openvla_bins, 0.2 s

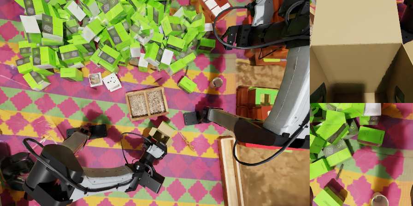R 290 -232 467, -14 -39 91, 99 -12 10, 98. L 25 164 620, 49 -68 54, 83 55 -6, 68. Camera 720, 7 -9 -99

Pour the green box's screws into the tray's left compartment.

128 128 128 128 128 128 255 129 132 143 132 124 131 170
